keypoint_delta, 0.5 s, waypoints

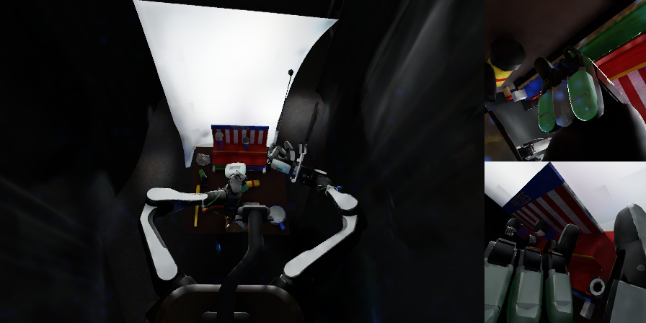R 179 950 696, -4 50 87, 100 -2 5, 44, tips 45 106 70, 47 38 75, 21 76 6, 35 74 -11, 48 72 -25. L 14 1088 571, 61 78 11, -17 0 98, 48, tips 30 -107 74, 31 -33 78, 20 -73 13, 36 -71 1, 49 -73 -16. Camera 1123, 1 84 54, 100 -1 0

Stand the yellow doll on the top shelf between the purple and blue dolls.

R500501500492499500505499501t500500500i500501500 L499518501503500494501500502t500500500i500499500
